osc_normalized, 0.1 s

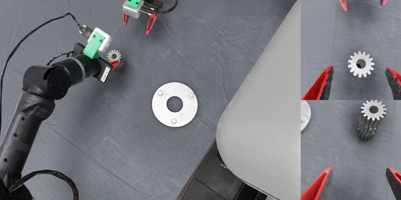R 448 -173 95, -12 63 -77, 99 17 -1, 62. L 462 -40 113, -2 -65 -76, -100 4 0, 63. Camera 221 111 784, 11 -17 -98, -84 -54 0

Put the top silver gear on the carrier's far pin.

[0.000, 0.000, 0.000, 0.000, 0.000, 0.000, -0.39, -0.006, -0.033, -0.057, 0.000, 0.000, 0.000, -0.38]
